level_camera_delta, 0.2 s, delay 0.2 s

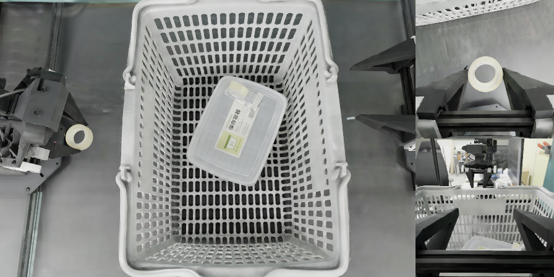R 191 468 190, -99 -14 0, 0 1 100, 63. L -251 568 164, 43 90 -6, -16 1 -99, 41. Camera 790, -5 96 26, 100 5 0

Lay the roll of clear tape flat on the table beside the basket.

R500500500 L486577499500502503459
